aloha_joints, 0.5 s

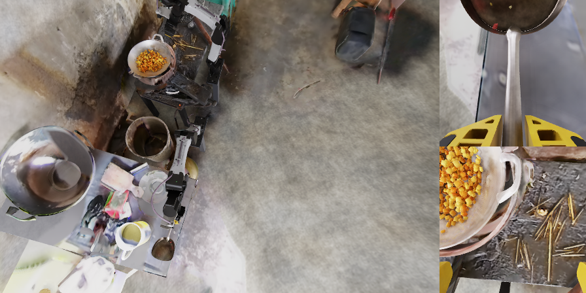R joints -12 78 97 -84 -5 -11, 277 -271 300, 43 0 -90, 1 -100 0, 94. L joints 96 119 125 -52 5 5, -49 780 272, 0 71 -71, 100 0 0, 16. Camera -253 660 1458, 6 -24 -97, -97 -24 0
[1.677, 2.076, 2.187, -0.906, 0.089, 0.082, 0.17, -0.206, 1.360, 1.688, -1.463, -0.085, -0.191, 1.00]

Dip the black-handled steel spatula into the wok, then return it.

[1.643, 2.181, 2.280, -0.880, 0.072, 0.058, 0.00, -0.206, 1.360, 1.688, -1.463, -0.085, -0.191, 1.00]
